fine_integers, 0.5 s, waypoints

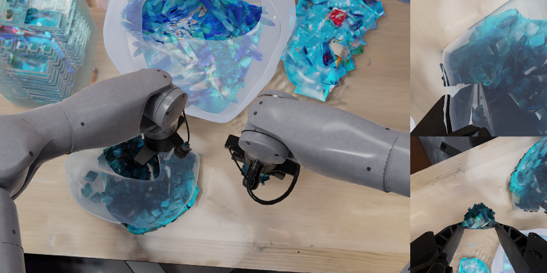R 359 -123 132, 0 0 -100, 34 94 0, 51. L 397 87 18, -18 1 -98, -83 54 15, 11. Camera 112 -34 1098, 30 2 -95, 7 -100 0
35930,-12328,13213,5433,30929,-8,5068,39722,8699,1810,14261,-26261,-1384,1141

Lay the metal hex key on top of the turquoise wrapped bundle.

35933,-12331,13216,5439,30925,0,4778,39719,8701,1829,14273,-26267,-1382,0
